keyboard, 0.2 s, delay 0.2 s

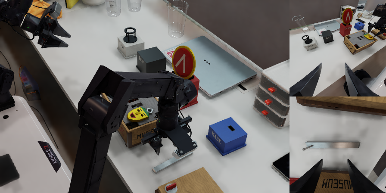R 65 847 737, 0 100 0, -84 0 -54, 60. L -270 690 1080, 85 53 4, 5 0 -100, 59. Camera 890, 0 66 75, 100 0 0

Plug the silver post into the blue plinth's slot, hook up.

-
